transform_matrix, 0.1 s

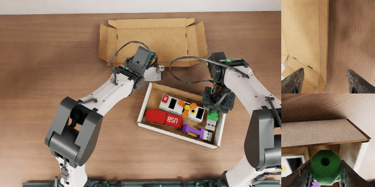R 276 -236 60, -20 -10 -97, -33 -93 16, 36. L 442 56 70, 56 1 -83, -83 0 -56, 60. Camera 33 30 886, 35 1 -94, -1 -100 -1
right matrix: 0.922 -0.331 -0.201 0.276 -0.355 -0.930 -0.098 -0.236 -0.155 0.162 -0.975 0.060; gripper: 0.036
left matrix: 0.006 -0.826 0.564 0.442 -1.000 0.001 0.011 0.056 -0.009 -0.564 -0.826 0.070; gripper: 0.060

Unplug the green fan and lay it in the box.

right matrix: 0.921 -0.318 -0.225 0.269 -0.351 -0.928 -0.123 -0.241 -0.170 0.192 -0.967 0.042; gripper: 0.025
left matrix: 0.006 -0.825 0.564 0.442 -1.000 0.000 0.011 0.056 -0.009 -0.565 -0.825 0.071
